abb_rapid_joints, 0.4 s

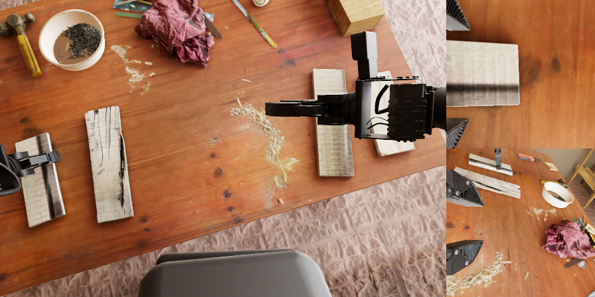R joints -25 -49 13 -108 -128 68 -36, 425 -104 192, 27 73 -63, 34 -68 -64, 49. L joints 15 59 16 -102 107 65 50, 349 483 7, 29 9 -95, 31 -95 0, 108. Camera 150 -1 868, 27 2 -96, 0 -100 -2
T_ROB_R: MoveAbsJ [-24.7,-48.9,13.0,-108.5,-128.4,68.4,-35.8], vmax, fine, tool0;
T_ROB_R: g_MoveTo 48.8;
T_ROB_L: MoveAbsJ [14.6,58.9,16.1,-101.7,107.0,64.6,50.1], vmax, fine, tool0;
T_ROB_L: g_MoveTo 108.0;

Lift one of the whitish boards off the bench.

T_ROB_R: g_MoveTo 48.4;
T_ROB_L: MoveAbsJ [14.1,58.8,15.4,-101.3,106.3,64.4,49.6], vmax, fine, tool0;
